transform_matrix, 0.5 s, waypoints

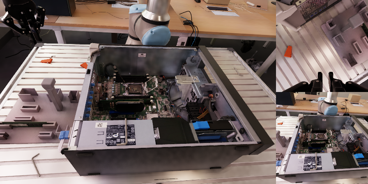R 252 -387 203, 0 1 -100, 83 -55 0, 15. Camera 767 -94 484, -68 10 -73, 7 99 7
matrix: 0.554 0.833 0.004 0.252 0.833 -0.554 0.008 -0.387 0.009 -0.001 -1.000 0.203; gripper: 0.015

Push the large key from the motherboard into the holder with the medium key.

matrix: 0.497 0.868 0.004 0.265 0.868 -0.497 0.005 -0.382 0.006 0.001 -1.000 0.217
